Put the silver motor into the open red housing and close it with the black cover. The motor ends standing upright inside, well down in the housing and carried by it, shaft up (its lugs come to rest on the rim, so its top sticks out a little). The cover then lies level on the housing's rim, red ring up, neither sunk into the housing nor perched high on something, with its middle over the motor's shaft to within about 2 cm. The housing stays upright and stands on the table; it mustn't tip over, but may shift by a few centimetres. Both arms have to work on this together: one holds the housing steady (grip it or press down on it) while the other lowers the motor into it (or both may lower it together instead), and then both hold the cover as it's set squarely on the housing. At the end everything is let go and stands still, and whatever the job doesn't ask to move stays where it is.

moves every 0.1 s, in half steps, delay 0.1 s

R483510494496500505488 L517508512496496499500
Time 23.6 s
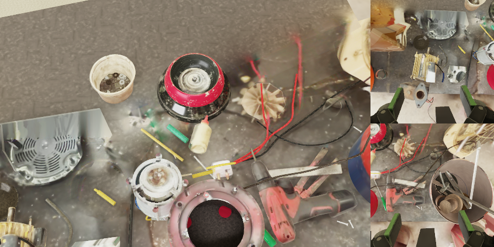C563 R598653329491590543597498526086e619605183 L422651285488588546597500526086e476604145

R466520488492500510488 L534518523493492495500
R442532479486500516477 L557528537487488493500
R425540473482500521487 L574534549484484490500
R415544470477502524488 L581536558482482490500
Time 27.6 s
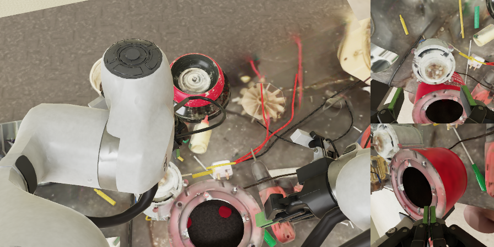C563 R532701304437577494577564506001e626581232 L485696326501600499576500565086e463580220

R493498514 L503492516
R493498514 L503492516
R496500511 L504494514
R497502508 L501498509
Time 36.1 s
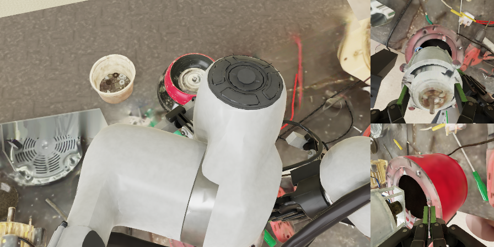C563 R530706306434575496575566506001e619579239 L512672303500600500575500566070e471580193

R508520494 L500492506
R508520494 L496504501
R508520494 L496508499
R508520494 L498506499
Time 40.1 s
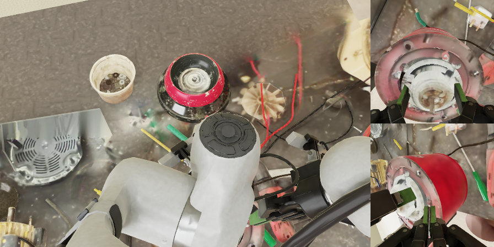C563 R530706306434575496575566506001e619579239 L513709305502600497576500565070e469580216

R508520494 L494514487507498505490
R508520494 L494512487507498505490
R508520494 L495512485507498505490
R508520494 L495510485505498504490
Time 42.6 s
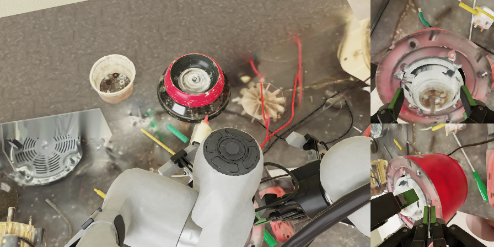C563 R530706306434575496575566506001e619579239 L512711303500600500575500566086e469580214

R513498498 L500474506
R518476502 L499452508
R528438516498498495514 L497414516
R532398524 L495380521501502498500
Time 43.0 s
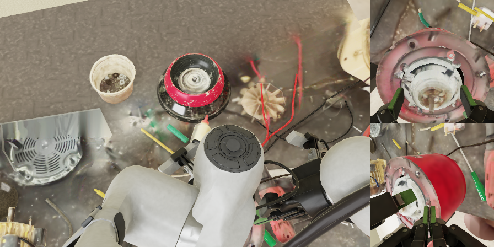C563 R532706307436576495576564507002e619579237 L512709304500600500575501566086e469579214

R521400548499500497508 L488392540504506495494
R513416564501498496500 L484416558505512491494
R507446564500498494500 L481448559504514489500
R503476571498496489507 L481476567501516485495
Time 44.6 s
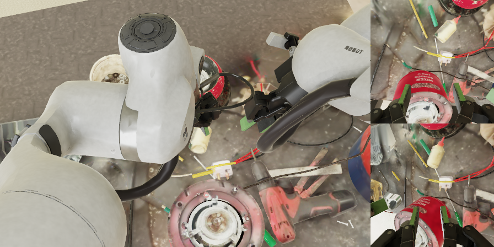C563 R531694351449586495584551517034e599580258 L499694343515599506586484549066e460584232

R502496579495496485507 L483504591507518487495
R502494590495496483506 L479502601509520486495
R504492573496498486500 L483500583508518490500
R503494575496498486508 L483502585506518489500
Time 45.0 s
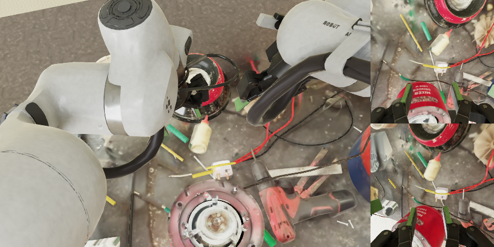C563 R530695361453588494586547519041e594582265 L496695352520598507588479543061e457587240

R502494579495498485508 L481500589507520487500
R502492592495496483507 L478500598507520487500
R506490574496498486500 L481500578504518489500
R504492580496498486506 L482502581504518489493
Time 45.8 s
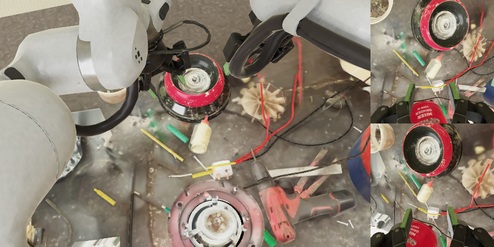C563 R527697385462592493589539525055e582593282 L490696375529595509590470530054e451599256

R501526570496502488500 L487538574503512492500
R501534570496502488500 L489546574503512492500
R498544567495502490500e485562567 L493556574503510492500
R496546560496502492500e491560562 L495558568504508495500
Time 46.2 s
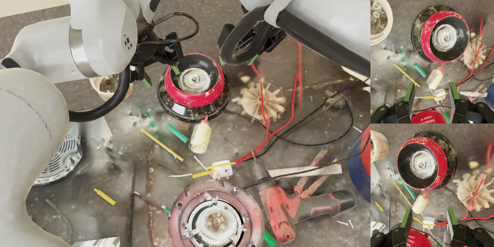C563 R526704394465593493590536526055e578600290 L487703383532595508590467527054e448607264

R497542552496504494500 L498554561503508497500
R499530546496504494500 L500544553503506497500
R501518540497504497500 L500532547503506497500
R500500530 L500516536503506497500
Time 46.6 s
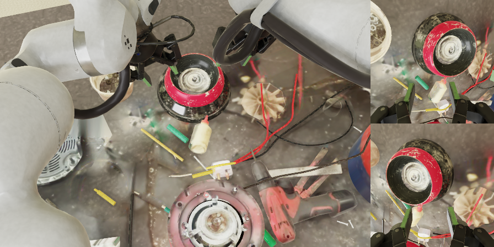C563 R524712399466594491590535526055e576607296 L487711388532594508590467527054e448614270

R502494524 L498510531503506497500
R503492520 L496506528503506499500
R502490520497506497500 L495506526503506499500
R502492518497506497500 L496508524503506499500
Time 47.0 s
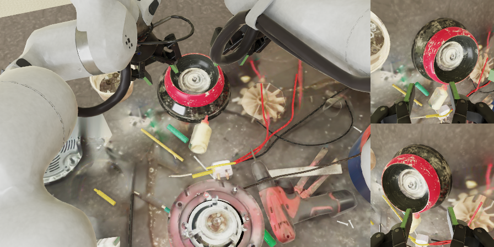C563 R524716402466594492590535526055e575611300 L486714392532594508590467527054e448619273

R502492518496506499500 L498510525503506499500
R502492518 L498510523503506499500
R502492518 L498508523503506497500
R504486514 L498504518503506497500
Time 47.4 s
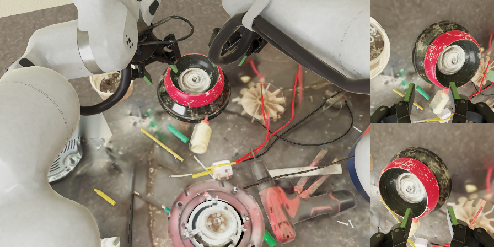C563 R523718403467594492590534526055e574613301 L486717393532594508591467526054e449621274

R505480510 L497498516503504497500
R504476508 L497494514
R504474506 L498492512503504499500
R504474506 L498492512503506499500
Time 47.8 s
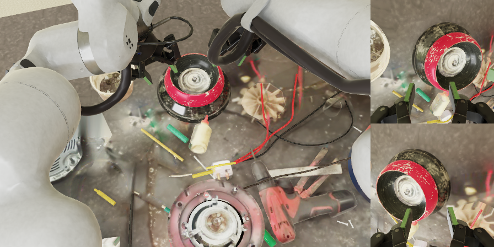C563 R523719404467594492590534526055e574615302 L486718394533594508590467526054e449622275

R504474506 L498492512503506499500
R505476504 L499494510
R506482500 L500498506
R507490498
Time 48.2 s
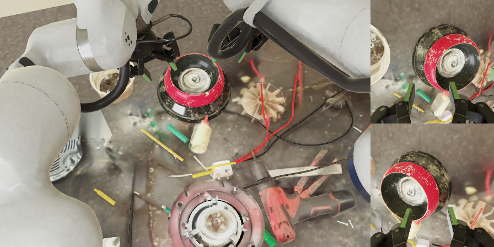C563 R523717405466594491591535523055e575615302 L486717395533594508591466524054e449623275

R504496495
R502498494
R500498494
R502498494
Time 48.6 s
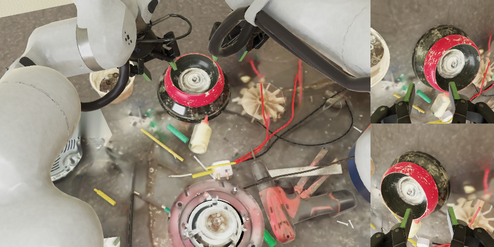C563 R523716405467594491591535523055e575615302 L486717395533594508591466523054e449623276

R501498496
R501498496
R501500496
R503500497
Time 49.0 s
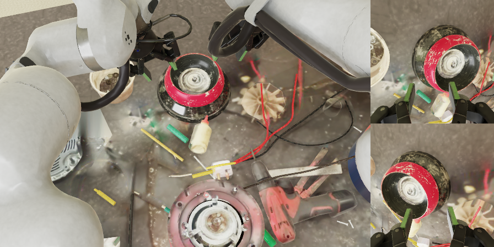C563 R523716405467594491591535523055e575614302 L486717395533594508591466524054e449623276

R504502495
R503502497
R501500496
hold
hold
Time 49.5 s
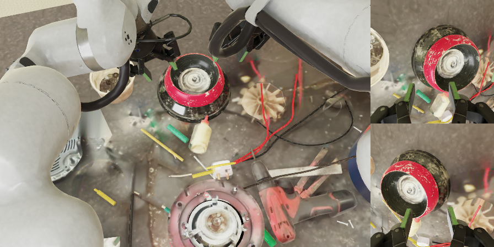C563 R524716405467594491591535523055e575614302 L486717395533594508591466524054e449623276

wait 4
R494516500 L504512499
R490530499 L508526501
R484546498 L516542502
R480554503 L520554503
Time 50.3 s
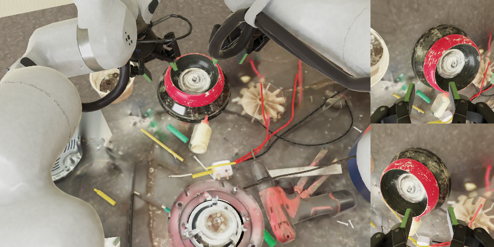C563 R523718403467594490591535523055e575614302 L487718395533594507591466524054e449624276

R478558507 L521556507
R480554510 L519552513
R483548513 L513542517
R485536514 L510530519504496499500
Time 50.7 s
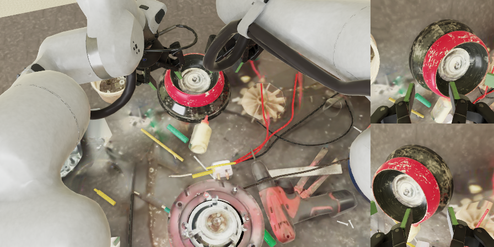C563 R521724402468594489591534523055e574616303 L489725394533594506591467524054e450626277

R486530516 L508524520506496500500
R486526516 L507522522506496500500
R484528516 L508522520504496499500
R482530515 L510526520
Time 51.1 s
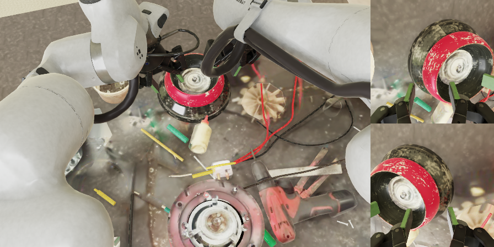C563 R521727401468594489591533523055e573617303 L490728394533594506591467524054e451628278

R482532515 L510526520505496498500
R484526516 L508520520505496498500
R485520518505500504500 L506516519504496499500
R487516519505500504500 L506510519504496499500
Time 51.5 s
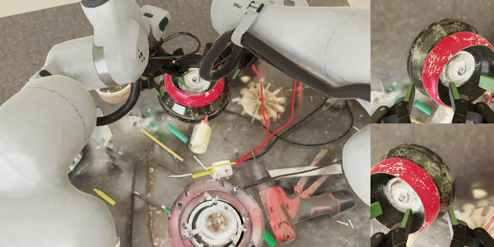C563 R520729401469594489592533523055e572618304 L491730394533594506591467524054e451629278

R487512519504500506500 L505508521506498500500
R490512518 L504506518506498500500
R490512518 L504508518504496499500
R490512516 L501508515
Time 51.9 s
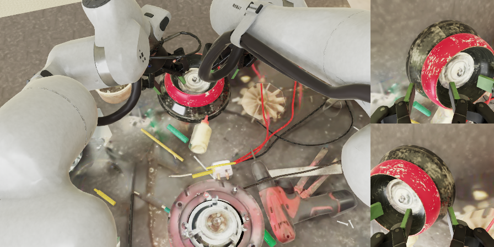C563 R520729401468594490591533524055e572618304 L491730395533594507591466524054e451630279

R492508512 L500508511
R494504511 L500504506
R497500508
R498498506
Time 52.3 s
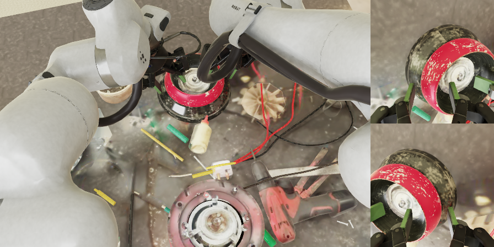C563 R518731403467594491591534524055e572620304 L491732396534594508591465524054e452631279

hold
hold
hold
R501500496
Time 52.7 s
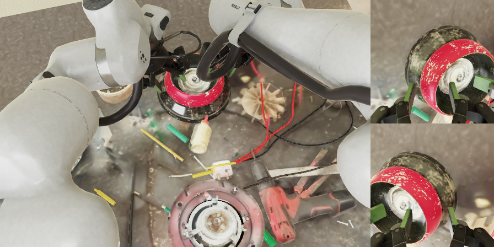C563 R518731404466594492591534524055e572620305 L491731397534594509591465524054e452631279

R501500496
R501500496
R501500496
R501500496
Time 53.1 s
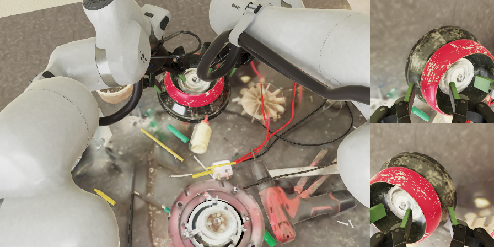C563 R518731404467594492591534524055e572620305 L491731397533594509591466525054e452631279

R501500496
R501500496
R501498496
R499498496
R499498496
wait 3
R501498498500500500460 L501498498500502500460
R501498498500500500460 L501498498500502500460
R501498498500500500460 L499500497500502500460
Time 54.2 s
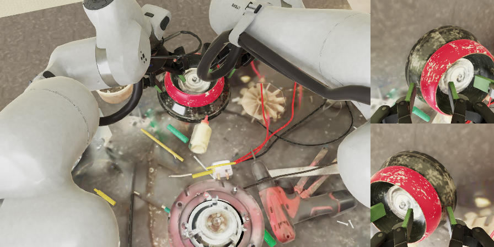C563 R518731403467594491591535524046e572620305 L491731397533594509591466524047e452631279

R501498498500500500460 L499500497500500500460
R497498497500500500469 L503500497501500498466
R497500497500500500469 L505500498501500498469
R497500497500500500469 L505500498501500498469
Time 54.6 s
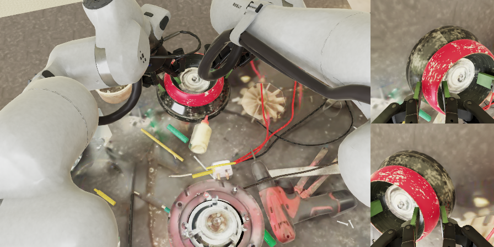C563 R519731403466594491591535524031e572620305 L491731397533594509591466524032e452631279

L505500498501500498469
L505500498
L505500498
L505500498
L505500498
R495478502 L504478501
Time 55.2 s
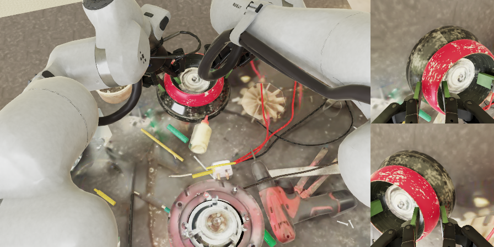C563 R519731403466594491591535524031e572620305 L491731397532594509591466524031e451631279

R495456507 L502456505
R494412511 L503412510
R493372513 L502372511
R497352497 L506352496
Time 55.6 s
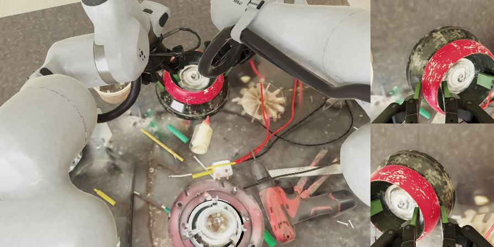C563 R518726404466594491590535525031e573618304 L490726397532594509591467524031e451628278

R500348481 L507348479
R506368441 L513370439
R509392403499504496490 L517394402495500496490
R510418387497504497490 L520418384495500496490
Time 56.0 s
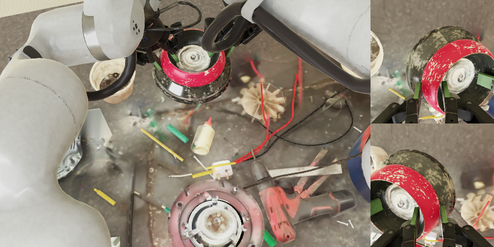C563 R518706401466594491590535526031e575609298 L490706395532594510591467523031e451617272

R511430385 L520430382
R512438394 L521438391
R511454426503506499490 L518454424
R509454431504508499490 L518454430
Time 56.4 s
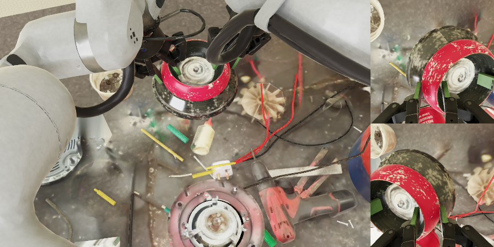C563 R519697385467594488590535526031e579597286 L491697379532595507591467525031e451603261

R509452433505508498490 L518452432
R509444427507508498490 L518446426504502495490
R506452447506508500490 L515452446504502495490
R507448443506508500490 L516446442506502496490
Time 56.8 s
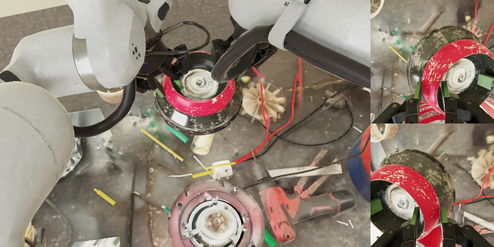C563 R520692374467594488590535526031e583590278 L492692368532595507591468526031e452594251

R508444441506506500490 L518444438506502496490
R509440431506508500490 L518440430506502496490
R507450451506508500490 L515448450506502496490
R507450445508508503490 L516450444505502498490
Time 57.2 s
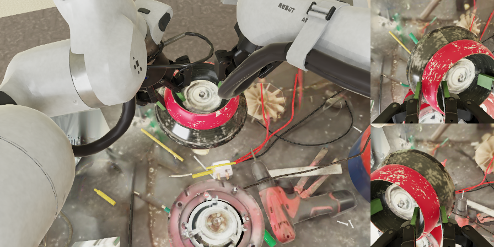C563 R521686364468594487590534526031e588585269 L493687357532594507591467526031e455588241

R507452439508508503490 L516452438505504498490
R509452427506508502490 L516450425506504496490
R506458447506508502490 L513456445506504496490
R504458442508508503490 L513456439505504498490
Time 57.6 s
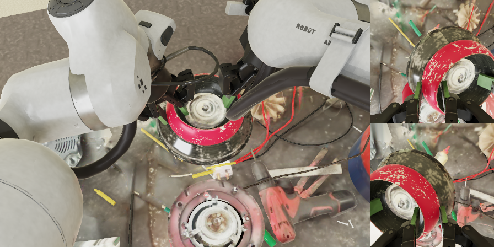C563 R523682352468594487590534526031e595581260 L494682346532594507591467527030e459582229

R504460436508508503490 L513458433505504498490
R506460424508508503490 L515458421503506497490
R505464444508506503490 L514462441503506497490
R506462441508506503490 L514460437503506497490
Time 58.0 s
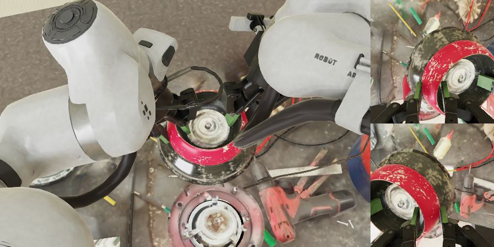C563 R523679343468594487591534525031e601579253 L495680336532594508591467527030e463580219

R506462434508506503490 L516460431503506497490
R508464424508506503490 L518462419503506497490
R507466445508506503490 L515464440505506498490
R508470441507506505490 L516468436506506496490
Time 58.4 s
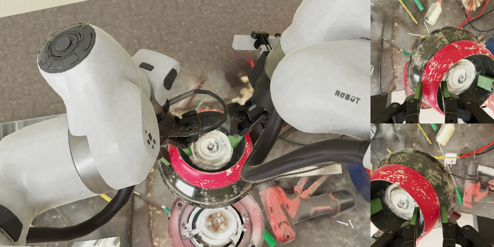C563 R524678331469594487591533525031e607578245 L496678325532595507591468527030e467579207

R507474437507506505490 L518472432506506496490
R508478424507506505490 L518476419504506495490
R506476447509506505490e544508435 L514474441504506495490
R505484451509506505490e543510439 L513482445506506496490
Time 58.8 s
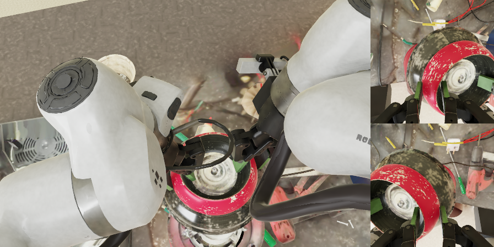C563 R525678320469594487591533525031e613578237 L497678314531595507591468527029e472580196

R504492459509506505490 L514490454506506496490
R505498462506508506490 L515496457504508495490
R505500468506508506490 L513496464505508493490
R503494480506508508490 L511490476506508494490
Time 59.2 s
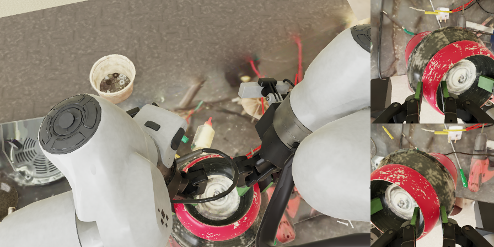C563 R526680310470595488591532526031e617580231 L498681303531595507591468527029e474581186

R500494494506508508490 L510488489506506494490
R499494504506508508490 L507488498508506494490
R499496510506508508490 L507490505506506496490
R498496512506508508490 L506492508506506496490
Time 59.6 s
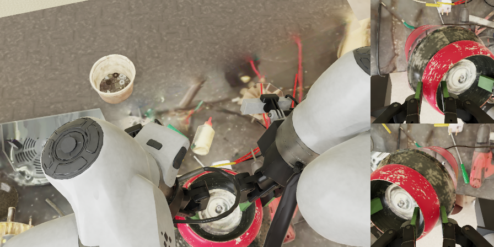C563 R527683306470595488591532526031e619580228 L498684299531595507591468527028e474582182

R497496514506508508490 L507492511506506496490
R499496515506506508490 L507492511506506494490
R498494516506506508490 L507490511506506494490
R500490519506506508490 L508486513506506494490
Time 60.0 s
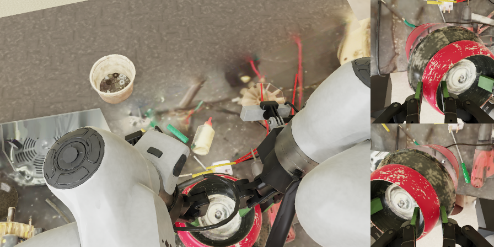C563 R527685305470595488591532526031e619580228 L498686298531595507591468527028e474582182

R499486521506506508490 L507480517506506496490
R498482523506506508490 L506476519506506496490
R498480525506506508490 L506474519506506496490
R498480525506506508490 L506474519506506496490
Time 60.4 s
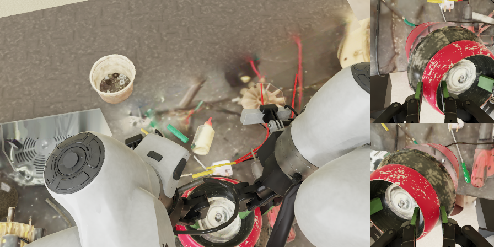C563 R527686304470595489591532526031e619580228 L498687298531595507591468527028e474582182

R498480523504506508490 L506476519506506496490
R498480523504506506490 L507476517506506496490
R499482521504506506490 L507476517506506496490
R500482519502506505490 L507478515504506495490
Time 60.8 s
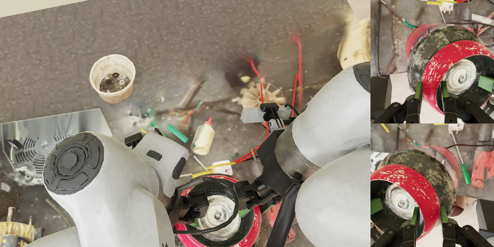C563 R526685305469595490591532526031e620580228 L498686299531595508591468526028e474582182

R500486517501506504490 L509480512502506494490
R501490515 L509484510502506494490
R502492513 L510486508499506496490
R502494513 L511486506499506496490
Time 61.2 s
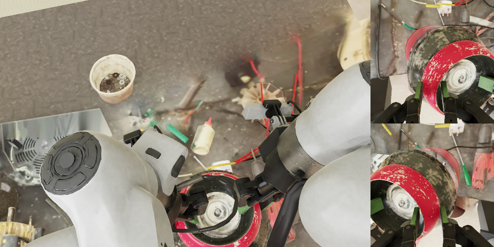C563 R526684306468594491591534525032e620580228 L498685300531594509591467526028e474582182

R502494511 L511486506499506496490
R502494511 L509486505499506496490
R501506515 L510498508499506496490
R502518518 L511510510499506496490
R502532518 L511524512499506496490
R504540518 L512534513499504496490
R502544518 L511536510
R500542517 L509532510
